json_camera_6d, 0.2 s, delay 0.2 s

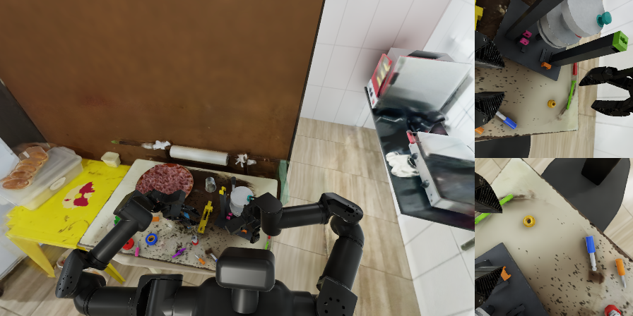R 50 359 1059, -9 69 72, -54 -64 54, 63. L -192 281 1036, 65 51 57, -5 78 -63, 28. Camera 1207, 2 -68 -73
{"right": {"position": [0.050, 0.359, 1.059], "rotation": [-0.834, 0.342, -0.433, -0.544, -0.641, 0.542], "gripper": 0.063}, "left": {"position": [-0.192, 0.281, 1.036], "rotation": [0.762, -0.376, -0.527, -0.053, 0.776, -0.629], "gripper": 0.028}}

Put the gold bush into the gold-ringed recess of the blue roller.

{"right": {"position": [0.054, 0.408, 1.082], "rotation": [-0.807, 0.397, -0.438, -0.589, -0.605, 0.536], "gripper": 0.064}, "left": {"position": [-0.191, 0.281, 1.036], "rotation": [0.762, -0.375, -0.528, -0.053, 0.776, -0.629], "gripper": 0.029}}
